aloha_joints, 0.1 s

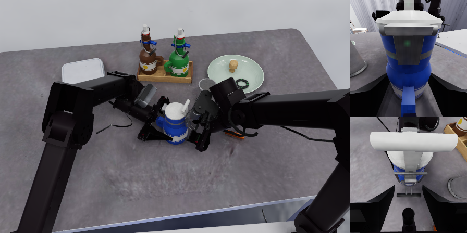R joints 27 96 50 -9 -20 -29, 324 -78 59, 31 56 -77, 88 -48 1, 65. L joints -24 150 116 -69 71 104, 353 -27 34, -46 -84 -30, -88 47 1, 74. Camera -117 14 717, 60 -6 -80, -10 -100 0
[-0.410, 2.614, 2.021, -1.196, 1.238, 1.819, 0.84, 0.470, 1.668, 0.875, -0.157, -0.353, -0.500, 0.74]

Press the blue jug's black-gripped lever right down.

[-0.404, 2.614, 2.023, -1.193, 1.237, 1.823, 0.37, 0.465, 1.656, 0.872, -0.168, -0.355, -0.505, 0.75]
